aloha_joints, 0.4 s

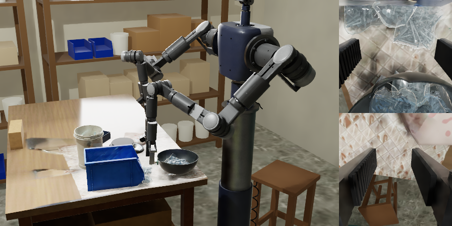R joints -42 74 53 -95 52 128 39, 403 -229 154, -15 -1 -99, 18 -98 -2, 38. L joints -132 -98 155 -78 -32 101 -62, 503 92 74, 5 1 -100, -10 -99 -1, 73. Camera 973 1687 908, -31 -89 -34, -94 33 0
[-2.298, -1.707, 2.708, -1.368, -0.555, 1.771, -1.076, 0.98, -0.732, 1.284, 0.925, -1.652, 0.907, 2.242, 0.674, 0.51]

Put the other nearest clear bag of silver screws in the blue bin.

[-2.277, -1.698, 2.718, -1.402, -0.550, 1.774, -1.018, 1.00, -0.732, 1.284, 0.925, -1.652, 0.907, 2.242, 0.674, 0.53]
